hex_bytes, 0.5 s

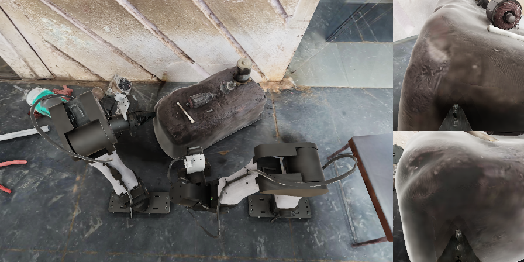R -32 736 318, -22 17 96, 98 4 22, 0. L -160 720 446, 89 21 40, 45 -29 -84, 0. Camera 842, -1 88 47, 100 1 0

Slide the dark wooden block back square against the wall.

8997938A78558168C5FFF9BC98D76892A6CAA34FFF
